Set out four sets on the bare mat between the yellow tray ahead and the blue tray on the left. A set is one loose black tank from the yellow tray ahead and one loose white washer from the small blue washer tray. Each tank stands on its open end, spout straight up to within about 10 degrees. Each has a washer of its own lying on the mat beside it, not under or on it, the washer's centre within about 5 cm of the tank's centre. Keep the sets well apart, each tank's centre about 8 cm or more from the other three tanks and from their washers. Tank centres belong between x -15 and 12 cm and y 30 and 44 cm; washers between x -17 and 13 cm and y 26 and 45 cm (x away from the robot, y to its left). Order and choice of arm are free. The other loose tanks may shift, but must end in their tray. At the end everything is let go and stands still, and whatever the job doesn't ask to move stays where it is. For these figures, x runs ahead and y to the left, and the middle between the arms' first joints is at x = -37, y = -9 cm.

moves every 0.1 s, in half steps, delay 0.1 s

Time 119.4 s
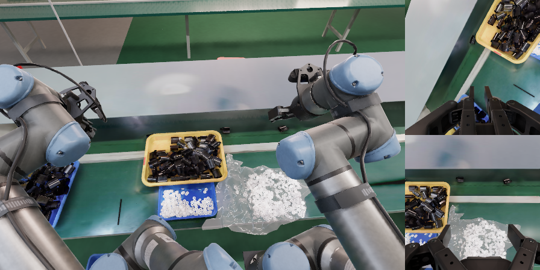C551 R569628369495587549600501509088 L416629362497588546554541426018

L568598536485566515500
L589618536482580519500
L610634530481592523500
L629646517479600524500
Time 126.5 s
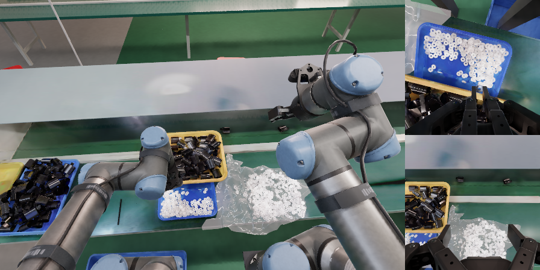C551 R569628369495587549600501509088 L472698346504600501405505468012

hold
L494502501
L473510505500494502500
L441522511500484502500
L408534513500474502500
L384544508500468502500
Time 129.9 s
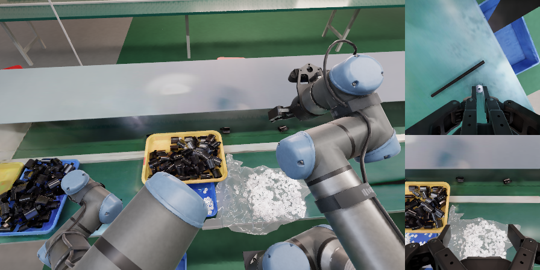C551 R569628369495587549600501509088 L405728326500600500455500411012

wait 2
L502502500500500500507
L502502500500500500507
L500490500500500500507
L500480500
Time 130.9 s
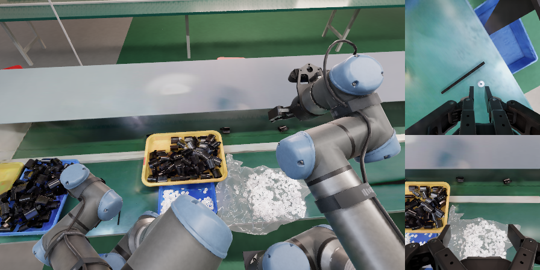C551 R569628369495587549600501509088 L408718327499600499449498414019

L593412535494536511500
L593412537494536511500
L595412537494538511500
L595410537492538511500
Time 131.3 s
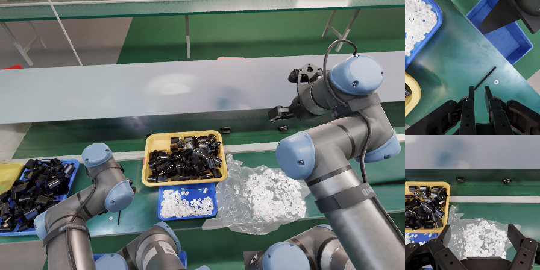C551 R569628369495587549600501509088 L424702333492600496432491427019

L561444522495524505500
L527476509498510502500
hold
hold
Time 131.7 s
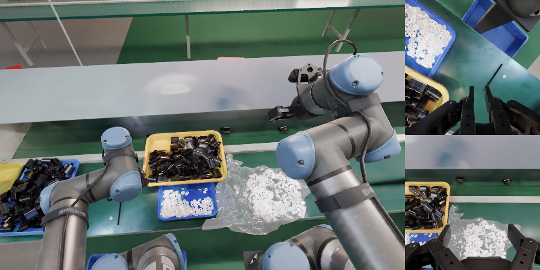C551 R569628369495587549600501509088 L434693336488599494423487437019

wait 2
L511502508500504500500
L540512526503516496500
L584524551503532494500
L630538564504548491500
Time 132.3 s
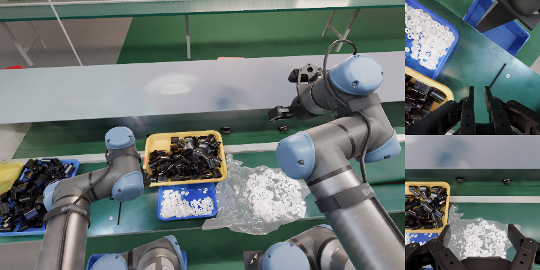C551 R569628369495587549600501509088 L438695339488599496420488442019

L669552562500558490500
L697562545500562488500
L708566520500562488500
L696564496500556488500
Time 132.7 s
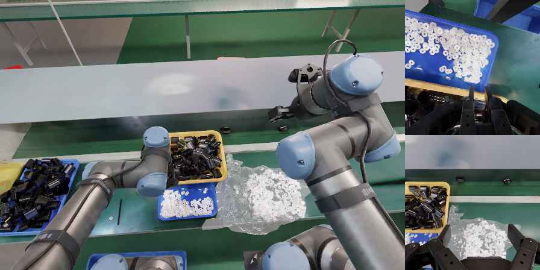C551 R569628369495587549600501509088 L468704349494600500404495473019

L661554481498546491500
L606536480497530495500
L549516489498514498500
L513504498
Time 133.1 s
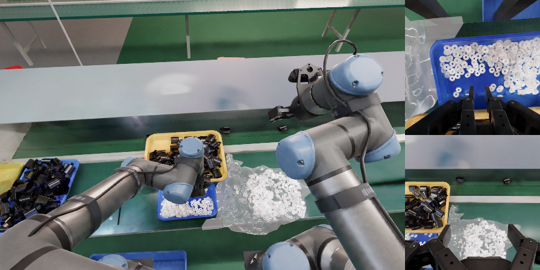C551 R569628369495587549600501509088 L494713346499600500400499499019

hold
hold
hold
L520520514
L559564534
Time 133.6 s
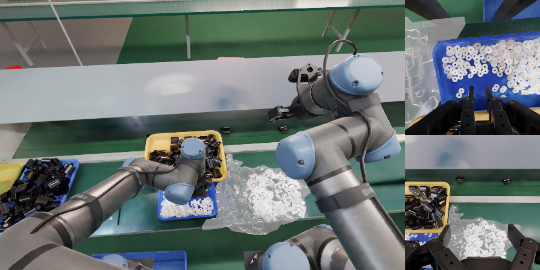C551 R569628369495587549600501509088 L495713346500600500400500500019

L575584541
L550558524
L515518507
hold
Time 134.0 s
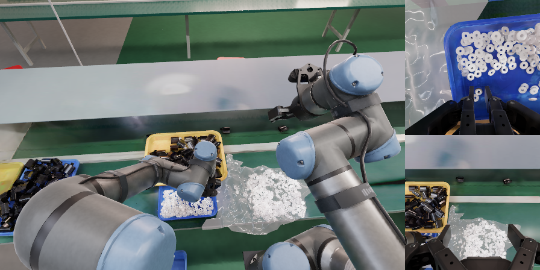C551 R569628369495587549600501509088 L505724351500600500400500500019

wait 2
L500504500
L500506500
L500506500
L500506500
L500506500
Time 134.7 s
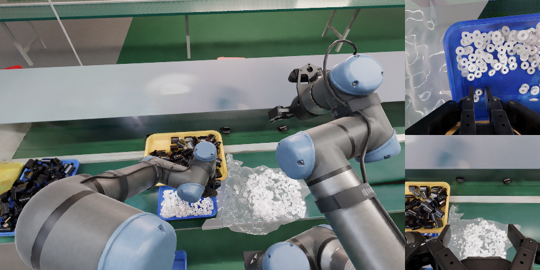C551 R569628369495587549600501509088 L505725351500600500400500500019

L500506500
L500506500
L500506500
L500506500
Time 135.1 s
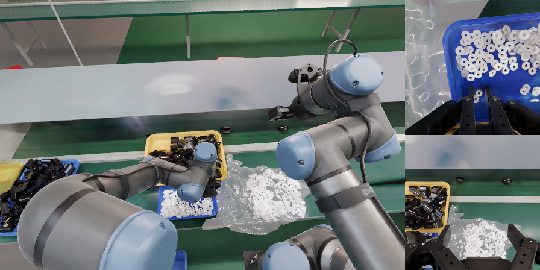C551 R569628369495587549600501509088 L505726351500600500400500500019

L500504500
L500504500
L500506500
L500506500
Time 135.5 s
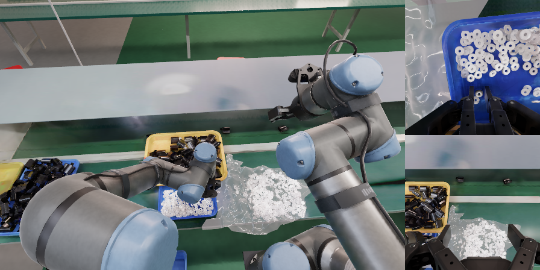C551 R569628369495587549600501509088 L505727351500600500400500500019

L500506498
L500504498
L500506498
L500506500
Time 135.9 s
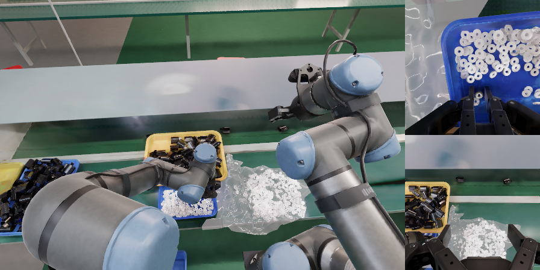C551 R569628369495587549600501509088 L505727351500600500400500500019

L500506500
hold
hold
hold
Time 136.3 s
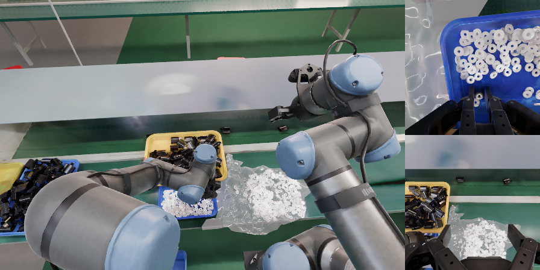C551 R569628369495587549600501509088 L505728351500600500400500500019

hold
L500500500500500500492
L500500500500500500492
L500500500500500500492
hold
L501498496
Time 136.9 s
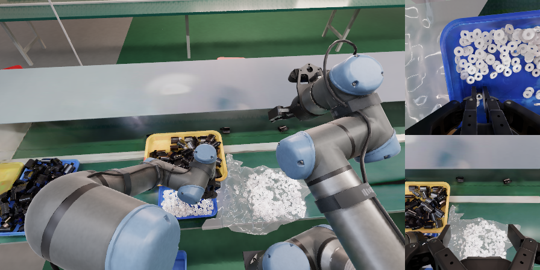C551 R569628369495587549600501509088 L505728351500600500400500500012

L499498494
L500490492
L499484494
L501474496
L502468500
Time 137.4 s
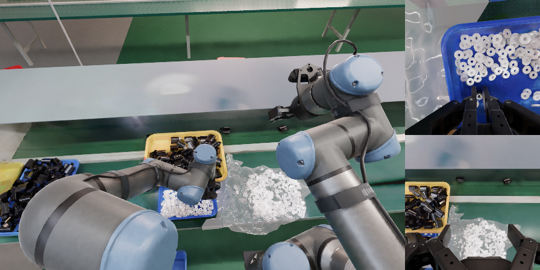C551 R569628369495587549600501509088 L505727350500600500400500500012

L486440497500494498500
L472416497501488496500
L439402490502480492500
L419408486502476490500
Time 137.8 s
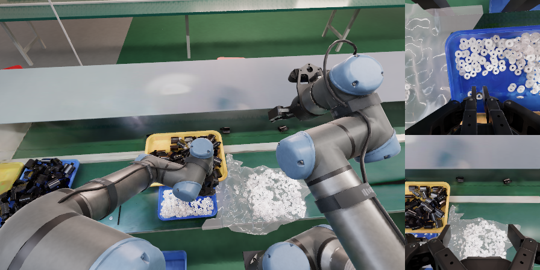C551 R569628369495587549600501509088 L501716349501600500400501495012

L402412481502474488500
L403412483502474488500
L403412483502474488500
L403414483502472490500
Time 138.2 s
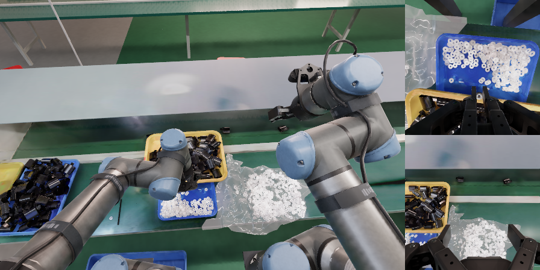C551 R569628369495587549600501509088 L485700346508600502402508480012

L402414481502472490500
L401412483502474490500
L437442490502484492500
L474474495501494496500
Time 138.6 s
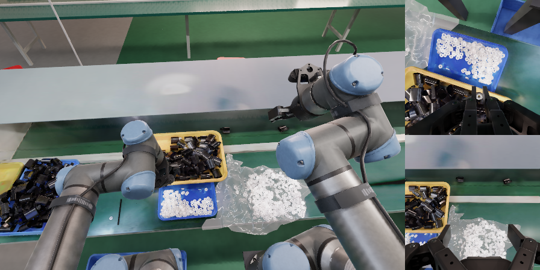C551 R569628369495587549600501509088 L468685343514599504408515464012

hold
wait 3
L491504504500496500500
L466514520500488502500
L425530538499478504500
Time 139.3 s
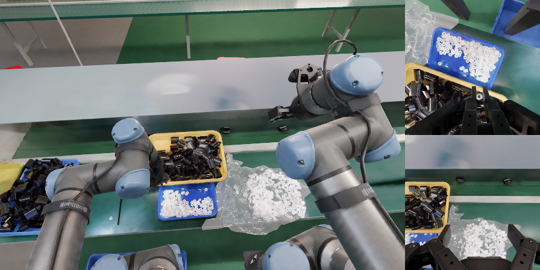C551 R569628369495587549600501509088 L465683343515599505409516462012

L382548550499466506500
L346564549497456506500
L315576539496448507500
L291584518495444507500
